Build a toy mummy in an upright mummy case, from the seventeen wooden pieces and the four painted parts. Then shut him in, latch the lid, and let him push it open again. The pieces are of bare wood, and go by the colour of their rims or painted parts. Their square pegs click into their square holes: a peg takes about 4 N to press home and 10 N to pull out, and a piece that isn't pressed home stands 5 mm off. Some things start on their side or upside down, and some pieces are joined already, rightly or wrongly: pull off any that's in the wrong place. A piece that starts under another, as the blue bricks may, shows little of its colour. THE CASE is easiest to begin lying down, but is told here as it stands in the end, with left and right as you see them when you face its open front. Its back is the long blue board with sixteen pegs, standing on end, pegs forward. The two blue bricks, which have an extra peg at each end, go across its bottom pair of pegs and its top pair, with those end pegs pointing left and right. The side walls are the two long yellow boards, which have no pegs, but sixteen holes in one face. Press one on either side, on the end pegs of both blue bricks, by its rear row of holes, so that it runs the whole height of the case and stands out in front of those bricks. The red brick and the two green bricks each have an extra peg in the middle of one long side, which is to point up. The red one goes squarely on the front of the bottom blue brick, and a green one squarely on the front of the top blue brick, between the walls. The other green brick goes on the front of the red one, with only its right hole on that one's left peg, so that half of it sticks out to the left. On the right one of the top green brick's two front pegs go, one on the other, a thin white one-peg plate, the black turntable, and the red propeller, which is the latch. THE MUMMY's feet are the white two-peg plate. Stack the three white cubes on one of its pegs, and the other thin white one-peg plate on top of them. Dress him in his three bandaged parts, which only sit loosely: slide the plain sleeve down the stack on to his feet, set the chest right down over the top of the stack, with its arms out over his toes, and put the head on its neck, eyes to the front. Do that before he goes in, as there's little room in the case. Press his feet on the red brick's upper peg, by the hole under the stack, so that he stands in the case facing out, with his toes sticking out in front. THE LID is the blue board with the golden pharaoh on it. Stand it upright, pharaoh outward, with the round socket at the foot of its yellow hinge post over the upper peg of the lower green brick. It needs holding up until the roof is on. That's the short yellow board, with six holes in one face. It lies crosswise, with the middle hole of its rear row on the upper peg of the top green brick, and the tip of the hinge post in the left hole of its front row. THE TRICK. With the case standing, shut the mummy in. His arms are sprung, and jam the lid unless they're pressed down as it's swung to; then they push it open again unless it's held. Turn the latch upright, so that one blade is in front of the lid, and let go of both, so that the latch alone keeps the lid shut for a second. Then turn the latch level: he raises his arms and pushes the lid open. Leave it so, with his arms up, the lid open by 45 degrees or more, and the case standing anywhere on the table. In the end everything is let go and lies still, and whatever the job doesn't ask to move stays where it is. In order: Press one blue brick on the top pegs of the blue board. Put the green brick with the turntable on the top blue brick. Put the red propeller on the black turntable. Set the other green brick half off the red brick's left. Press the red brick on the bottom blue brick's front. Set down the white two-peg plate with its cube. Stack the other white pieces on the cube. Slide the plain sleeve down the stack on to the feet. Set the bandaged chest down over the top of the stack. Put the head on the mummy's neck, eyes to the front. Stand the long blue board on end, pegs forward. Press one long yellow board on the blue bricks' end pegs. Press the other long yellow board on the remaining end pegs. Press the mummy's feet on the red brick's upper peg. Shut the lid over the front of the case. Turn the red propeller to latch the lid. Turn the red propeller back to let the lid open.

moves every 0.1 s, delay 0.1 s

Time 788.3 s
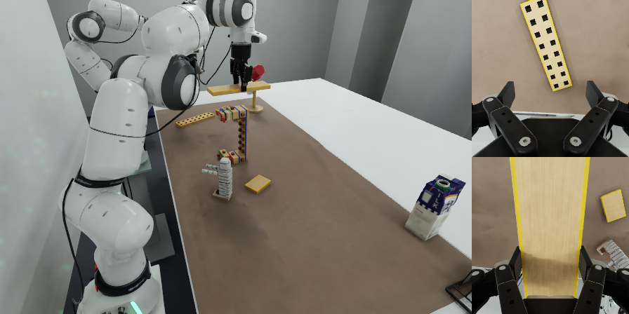C532 R501581504496600502543503410064e451546401 L438608617500600501539501408087e343528544

R459546552498506495490
R460552550499506495490
R462560543499506495490
R464567536498505496490
R468574525498505496490
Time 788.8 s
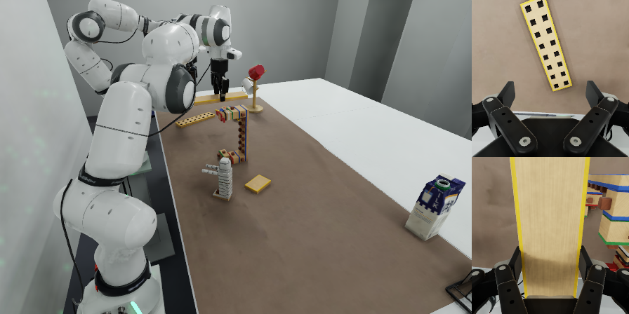C532 R477602525496600502542503409064e446552411 L438608617500600501539501408087e343528544

R471579518498505495490
R475583510498505495490
R477585505498505495490
R478586503498504495490
R479587503499504495490
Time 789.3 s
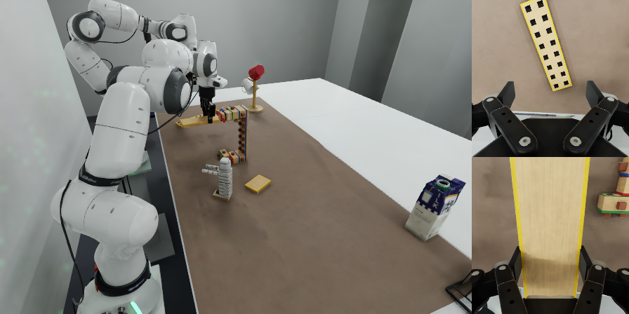C532 R463634532496600501541503409064e442554415 L438608617500600501539501408087e343528544

R487573502499504495490
R495559501499504495490
R503534501499504495490
R508515502500503495490
R510503502500503495490
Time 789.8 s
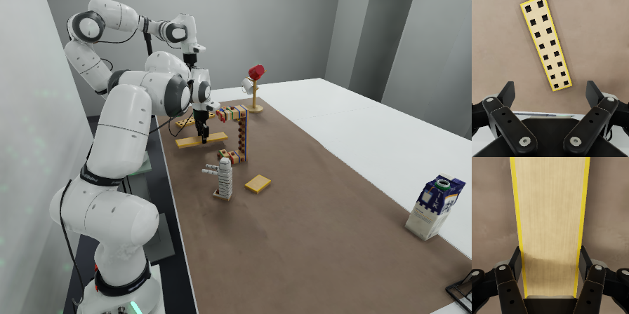C532 R457656532496600500541502409064e441557417 L438608617500600501539501408087e343528544

R510500502500503495490
R510500502499503495490
R510500501499503495490
R507500502500503497490
R504499502
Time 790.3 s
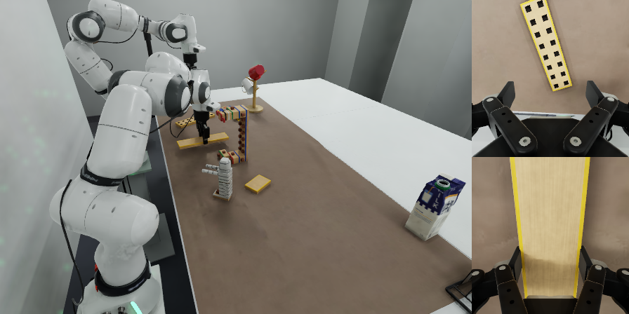C532 R458656532499600500540501408064e441557418 L438608617500600501539501408087e343528544

R502499503
R501500502
R501500502
R500500502
R500500502
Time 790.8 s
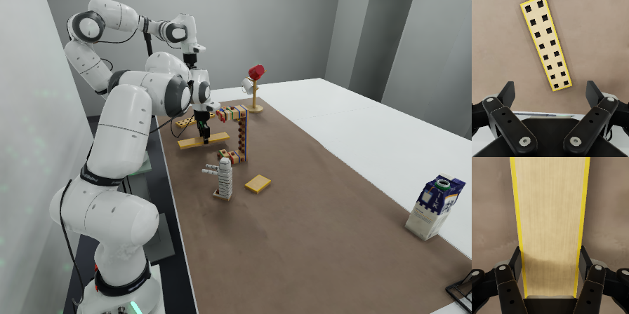C532 R459655532500600500538500408064e441557418 L438608617500600501539501408087e343528544

hold
hold
hold
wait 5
R500508500
R500513500
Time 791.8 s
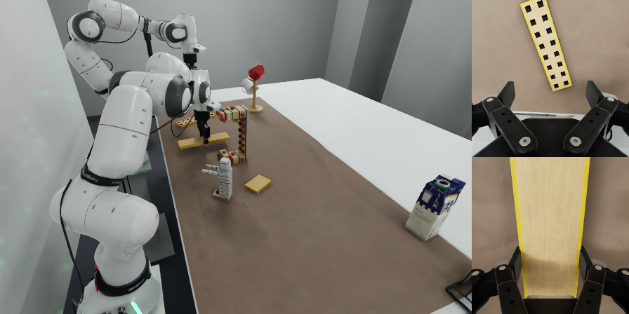C532 R459656532500600501538500407064e442558418 L438608617500600501539501408087e343528544

R500517500
R501517500
R501515500
R501512500
R501510499
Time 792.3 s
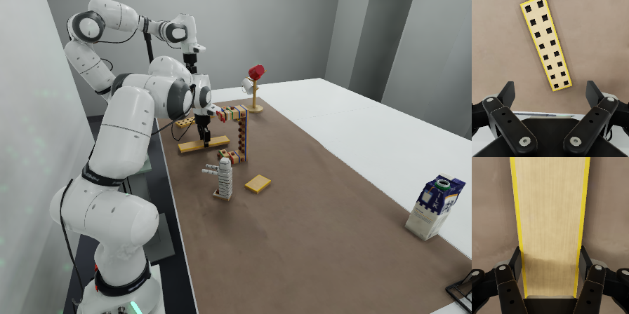C532 R459662533499600500538500407064e442560419 L438608617500600501539501408087e343528544

R501509499
R501509499
R501507498
R501505498
R501502498
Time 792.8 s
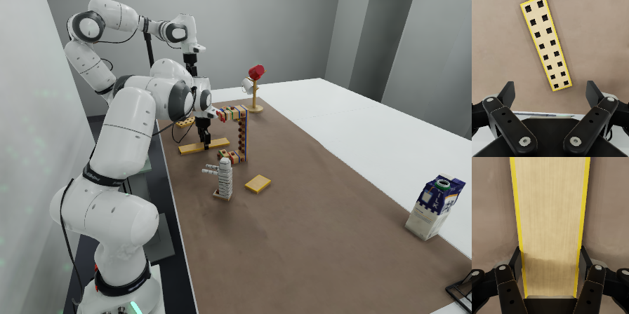C532 R459664533499600500538500407064e443561420 L438608617500600501539501408087e343528544

R501502498
R501502498
R501502498
R501502498
R501502498
R501502497
R501502497
R501502497500500499524
R501502497500500499524
R501502497500500499524
R500502497499500499517
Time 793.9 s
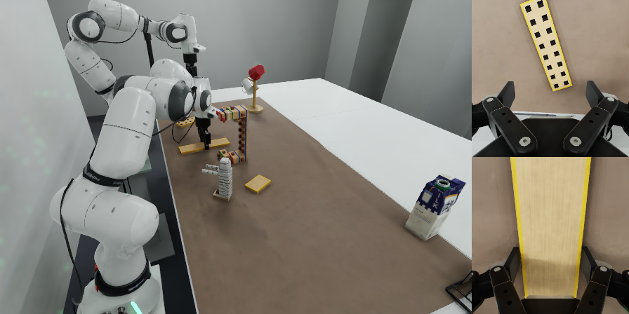C532 R459665533500600501538501408083e442561420 L438608617500600501539501408087e343528544

R500500496
R500498497
R500497498
R500497498
R499497498
R499497498
R498497498
R499497499
R500481499 L504508486499500502500
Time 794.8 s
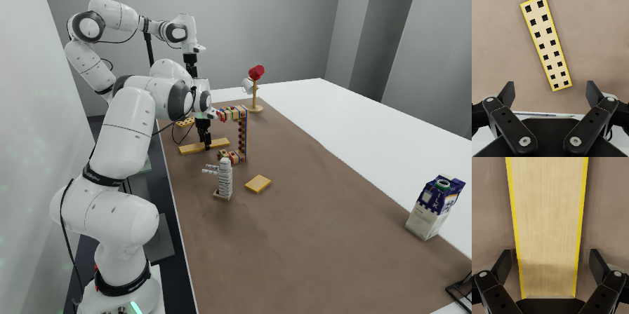C532 R459665532501600500538500408087e442560419 L438608617500600501539501408087e343528544

R501466498 L508517472499500504500
R504441496 L513531449498499506500
R506422494 L517542431497498508500
R508411491 L519548420496498508500
R509409490 L521550417495498507500
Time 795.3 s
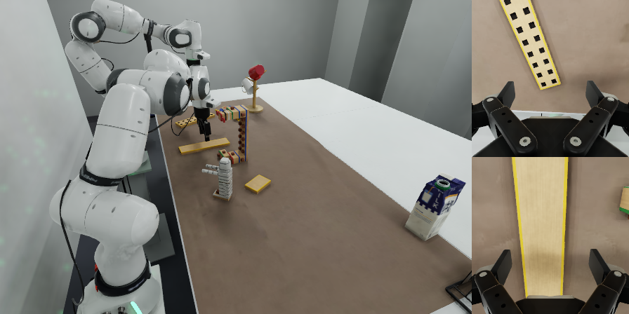C532 R461644530503600499537498407087e441554415 L443617601492600499537503407087e346528544

R511412487501499503500 L522551418495498507500
R514416485501498504500 L522551420495497507500
R519422480501498505500 L522551420495497507500
R523426475502497506500 L522551420495497507500
R530435466502497506500 L522551420495496507500
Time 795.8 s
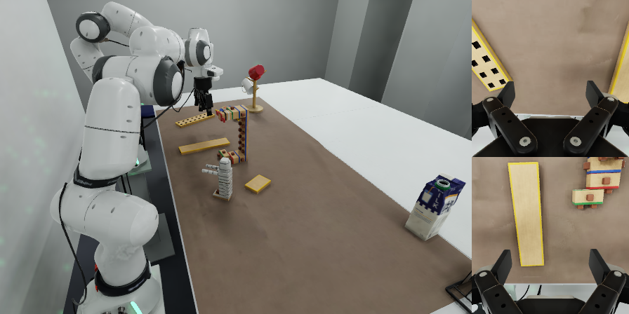C532 R467613522505600498535497407087e440545406 L450633574482598496536503407087e354527545

R535443458502496506500 L522551421495496508500
R541459448502496505500 L522550421495496508500
R544474440502496505500 L524549420494496508500
R546490433501496505500 L523540433495496507500
R546500429501497505500 L520533445495496506500
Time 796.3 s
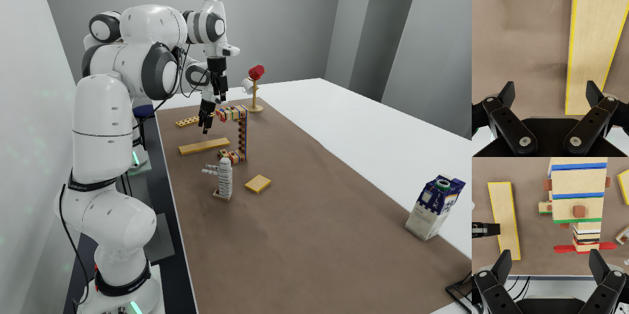C532 R487592501504600498535497406087e441536392 L457653542471595492536503407087e372528546

R545507429502497505500 L514520466496496504500
R545511431503496505500 L510509481496496501500
R544517432504496504500 L506502490497496500500
R544521434504496504500 L503498493497495499500
R542530437505496503500 L502497494498495499500
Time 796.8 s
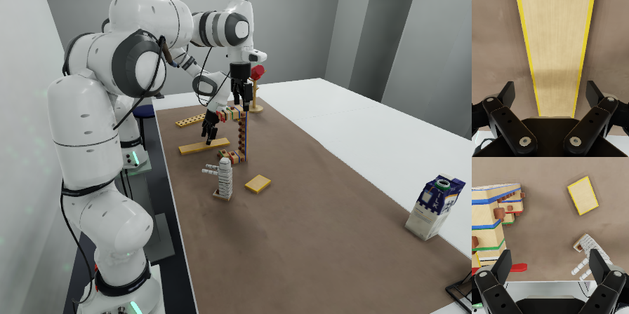C532 R506593475502600496535495406087e440530378 L461659535467594491535503406087e382530547

R540537441505496503500 L501497494498496499500
R530539455505496503500 L501498496498497499500
R520537469505497503500 L500498498
R507524487505497502500
R500512500505496502500
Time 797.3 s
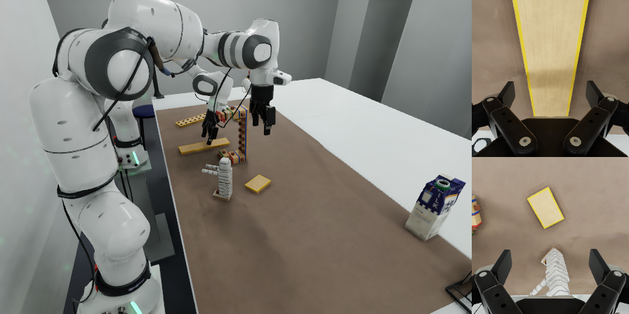C532 R522607452501600496535496406087e439528370 L461658534468594488539501408087e382530547

R496503506505496501500 L498499500
R496499508505496501500 L498499499
R496499508505496501500 L498499500
R497500508505496501500 L498499500
R497501506504497501500 L498499501
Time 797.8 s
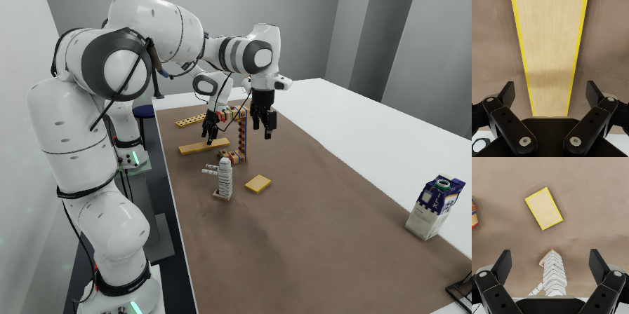C532 R522608452501600498537498407087e438528369 L461658534468594487539501408087e382530547

R498501504 L498500501
L497500501
L497501501
L498501501
hold
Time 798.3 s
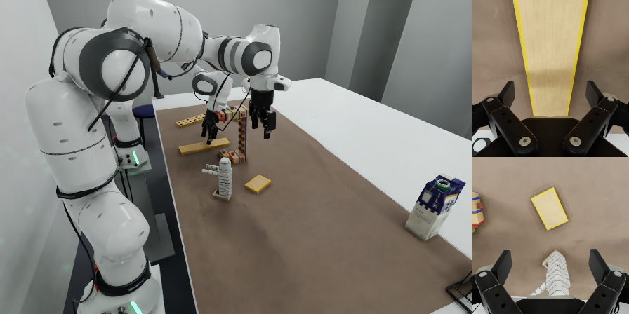C532 R521608453500600500538500408087e438528368 L461658534468594488539501408087e382530547

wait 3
L500504499
L499508499
L499511498
L499512497
L499513496
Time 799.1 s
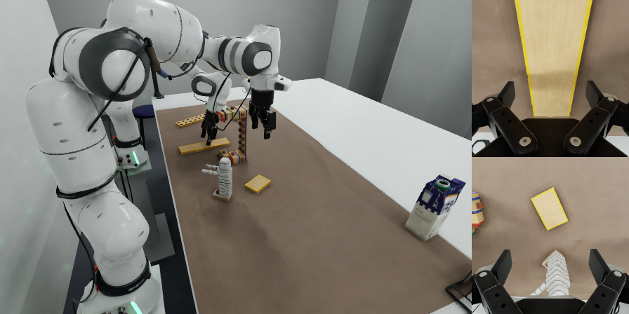C532 R521608453500600500538500408087e438528368 L460659534469594488539501408087e381530547

L500513496
L501514495
L502512495
L503510496
L504509496
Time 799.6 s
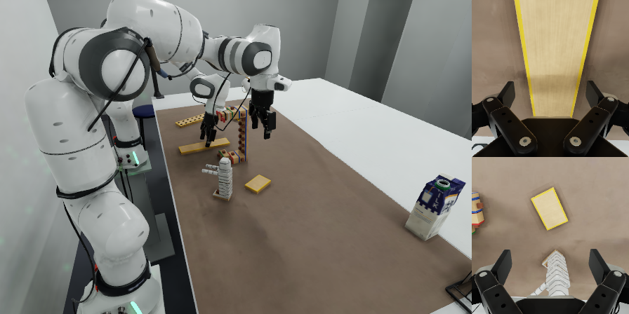C532 R521608453500600500538500408087e438528368 L459662534470595488539501408087e381530547

L504508496
L504508496
L504508496
L504507496
L504505496
L505502497
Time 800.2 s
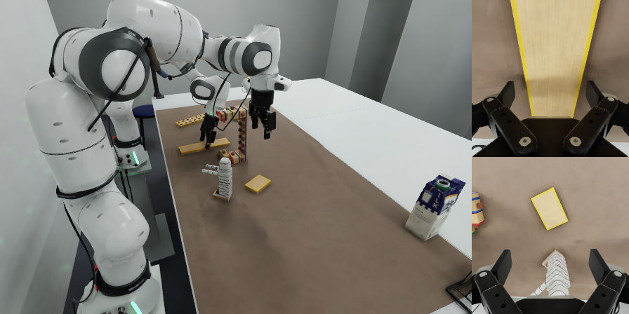C532 R521608453500600500538500408087e438528368 L459664533469594488539501408087e383530547

L505499498
L503498499
L501498500
L499498500
L498498501
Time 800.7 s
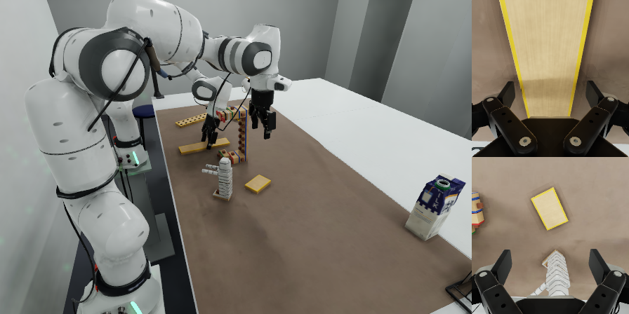C532 R521608453500600500538500408087e438528368 L461664533469594487538500408087e385531547

L498498501
L498498501
L498498501
L498498501
L498499501
L499499501
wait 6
L499499500501500500460
L499499500501500500460
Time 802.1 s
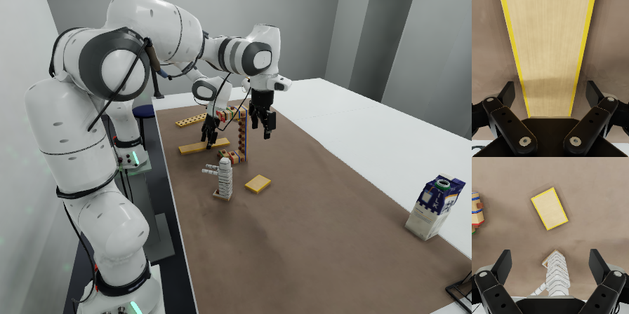C532 R521608453500600500538500408087e438528368 L460664533468594487538501408086e385531547

L499499500501500500460
L499499501501499500460
L500499501501499500460
L500499501501499500460
L500499501501499500460
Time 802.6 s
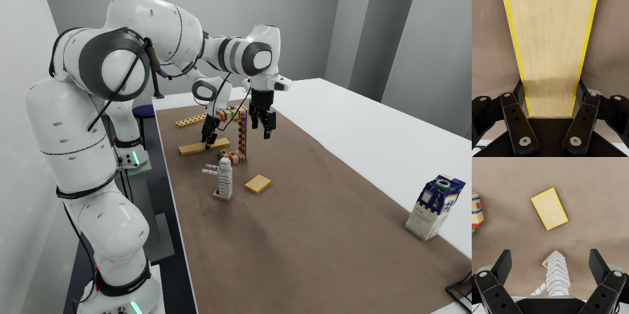C532 R521608453500600500538500408087e438528368 L460664533468594487539501408064e385531547

hold
hold
hold
hold
hold
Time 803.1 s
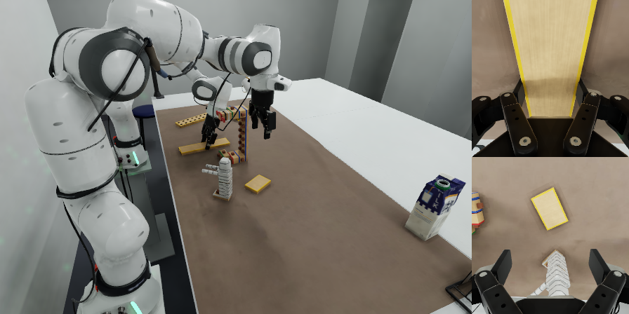C532 R521608453500600501538500408087e438528368 L460664533468594488540501408064e384531547

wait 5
R499501505503506502467 L499484501
R498502510507511504467 L499467501500501500490
R498504516512519508469 L502441501497503498490
R499506520516524510486 L505422501494505495490
R500509521517527512500 L507411501489509492490
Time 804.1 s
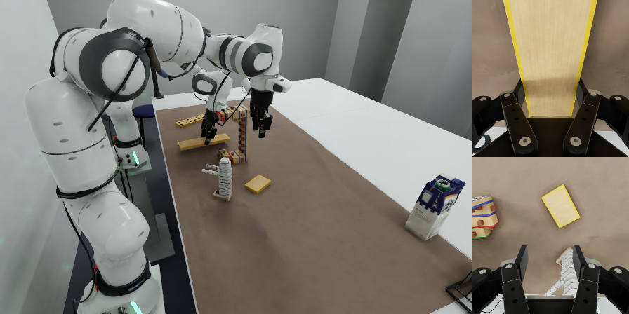C532 R519607459494599511524512404054e438528368 L460651533468594488538501407064e377529546

R499511520517529513500 L509408499484513489490
R497512520517529515500 L511422498478516486490
R496511519516529517500 L514436498475519483490
R495510518515528518500 L517457498474521481490
R496510518515528520500 L518470498474521480490
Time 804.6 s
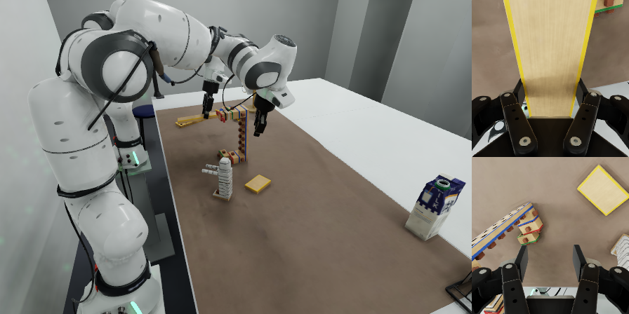C532 R518609468483592535488533407054e440528369 L463622534478595476520480404064e363527545

R496510518514527521500 L519482497475521479490
R496511518513526522500 L520488497476521477490
R496511518512525524500 L520493497478520475490
R496511518511524525500 L521497498479519473490
R497511517511523527500 L521501499480518471490
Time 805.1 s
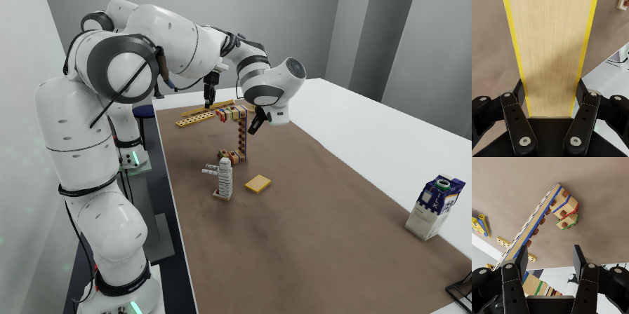C532 R516611479472574561444539427054e443529371 L469614534493587451482450415064e359527547

R497511517510522528500 L521503499481516469490
R497511517509520529500 L521504499483515468490
R495510517509518531500 L521505499484514467490
R495509517509516532500 L521505499486513466490
R495509517509515533500 L522506500487512466490
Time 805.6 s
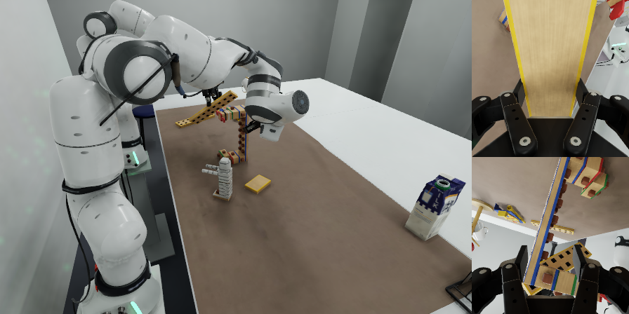C532 R515613489465551579416521450054e448531375 L474613534509573432445447436064e359527549

R496509513507512528500 L523508502488510465490
R496508509505509523500 L524510503488509464490
R497505503503505514500 L525513504490507464490
R497502499501503508500 L526516505491506464490
R498499497500502504500 L527518506492505464490
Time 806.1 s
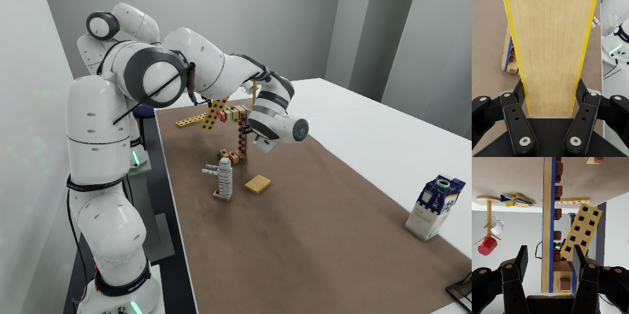C532 R514616494463535586409501460054e453534379 L479613533524553419417468454064e361527551

R498498496 L528519507493504463490
R498498496 L530535495495502470490
R498498496 L531551483496500476490
R498498496 L530551474497499485490
R498499496 L528547472499498492490
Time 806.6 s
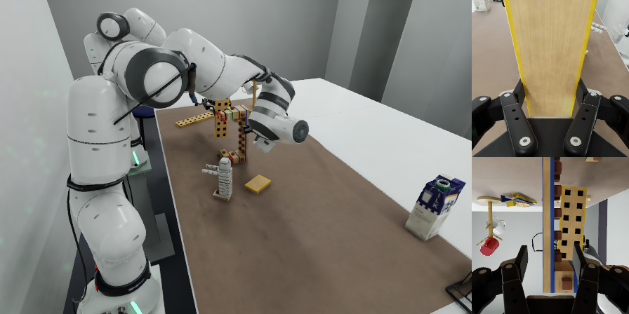C532 R514616494463535586408500460054e453534379 L485620530535536413408495461064e369527553

R497499496 L524533483501497496490
R497499497 L520520495502496497490
R497499497 L517510504502496497490
R497499498 L516508508502495497490
L515508508502495497490
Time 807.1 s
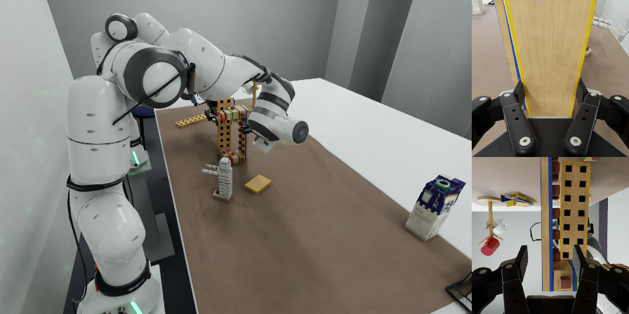C532 R514616493463534586408499461054e453534378 L487628522534533412407497463064e377529553

L514509508502495497490
L511509506501497498490
L507508503
R502501501 L505506502
R502501501 L504503502
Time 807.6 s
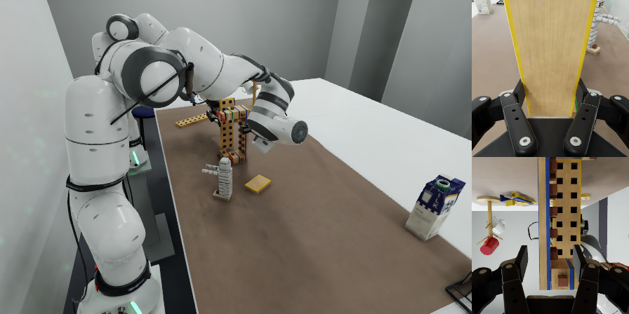C532 R513615493463534586408499461054e452534377 L490629524538534414409499460064e378529553

R502501501 L502500501
R502501501
R502501501 L499498500
R502501501 L498498500
R502501501 L498498499
R501501501 L498498499
R501501501 L498498499
L498498499
L498498500
L498498500
L498498500
L498498500
L498498500
L498498500
L498498500
R496511511 L498498500
R493520519 L498499500
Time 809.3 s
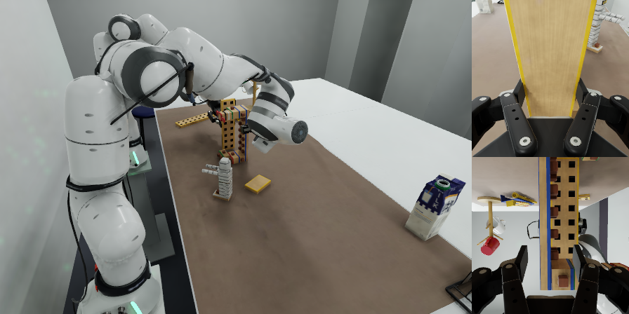C532 R513616493463534586408499461054e452534378 L491630524538534414409499459064e380530553

R490527524 L498499500
R492524520 L498499500
R495521519
R498516517
R499513516
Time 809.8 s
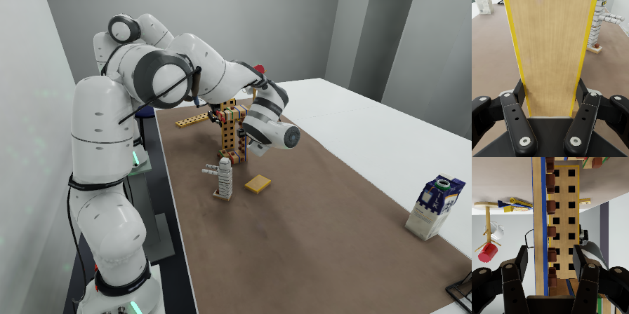C532 R510623499463534586408498461054e454536382 L491630525538534414409500460064e380530553

R499512515 L498501500
R499511513 L498501500
R499510512
R500509511
R500508511
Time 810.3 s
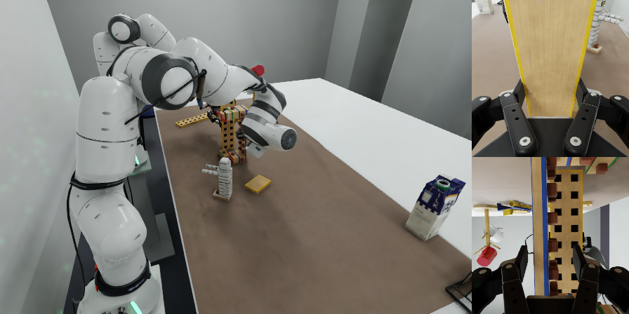C532 R508627503463534586408498462054e456538384 L491630524538534414409499460064e380529553

R500508511
R500507510
R501505508
R501504506
R502502505
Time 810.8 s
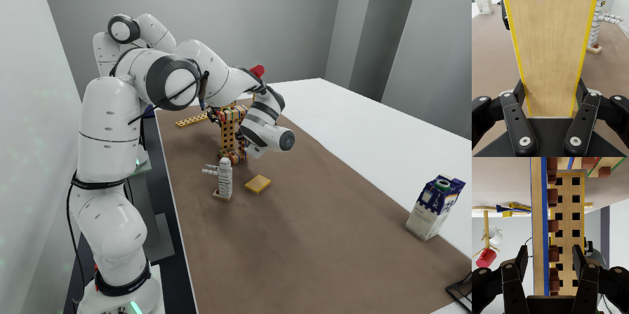C532 R508629505463534586408498461054e457539386 L491630524538534414409499460064e380529553

R502502504
R502502504
R502502504
R502502504
R501501503
R501501502
hold
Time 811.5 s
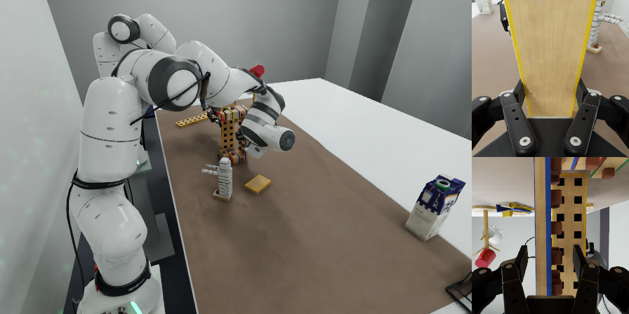C532 R508629506463534586408499461054e457539387 L491630524538534414409499459064e380529553

hold
hold
hold
hold
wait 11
R499499499501500500460
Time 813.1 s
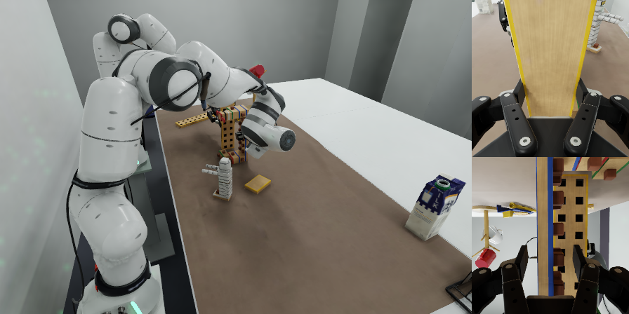C532 R508630506463535586408499461054e457539387 L491630525538534414409499460064e380529553

R499499499501500500460
R499499499500500500460
R499500498500499500464
R499500498500499500472
R499500498500499500472
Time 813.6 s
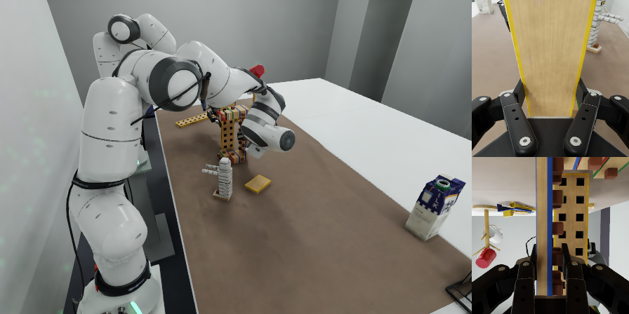C532 R508629506463534587408499461028e457539387 L491630525538534414409499460064e380529553

R499500498500500500472
R499500498
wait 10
R499500500 L505500494
R500501501 L509501489
L509501490
L512502488
L514503488
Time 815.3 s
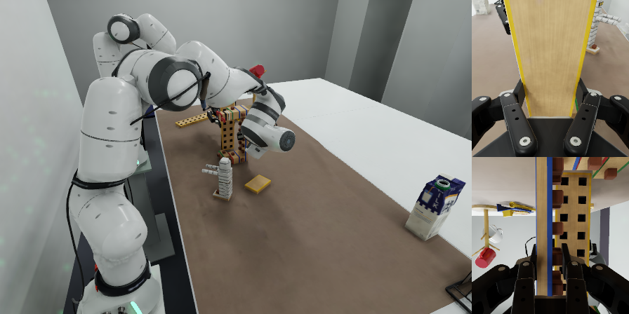C532 R508630506463534587408500461028e457539387 L491630522536534413408499461064e380529553

L515504487
L514504490
L515504491500497499490
L516504491499496499490
L516504490499496499490
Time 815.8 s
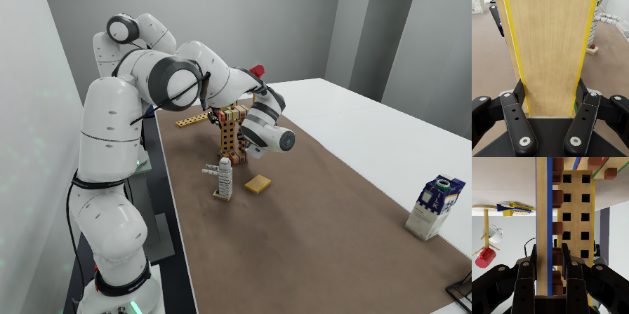C532 R508630506463534587408500461028e457539387 L491630519535535413407499462064e380529552

L516505488499497499490
L516505489499497499490
L516505492498496499490
L515504495498496499490
L515504496498496499490
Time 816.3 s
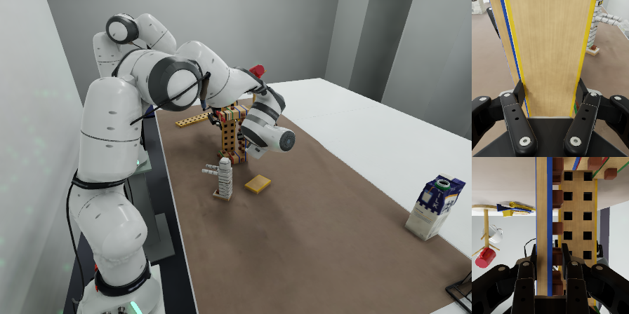C532 R508630506463534587408500461028e457539387 L492630516535536413407500462064e380529552

L514505496498497499490
L514505496498497499490
L513505497499497499490
L510505498
L507504500
